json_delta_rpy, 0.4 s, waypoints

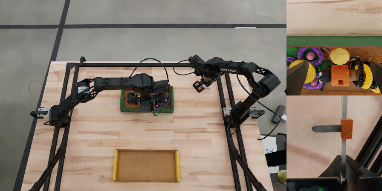R 235 -366 45, 22 -32 -92, 50 -77 39, 4. L 86 0 80, 0 -6 -100, 2 100 -6, 79. Camera -301 6 1047, 41 1 -91, 0 -100 -1

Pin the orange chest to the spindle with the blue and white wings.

{"right": {"position": {"x": 0.1, "y": 0.1, "z": 0.2}, "grip": 0.00}, "left": {"position": {"x": -0.1, "y": 0.6, "z": 44.9}, "rotation": {"roll": -6.7, "pitch": -1.2, "yaw": 0.1}, "grip": 1.00}}
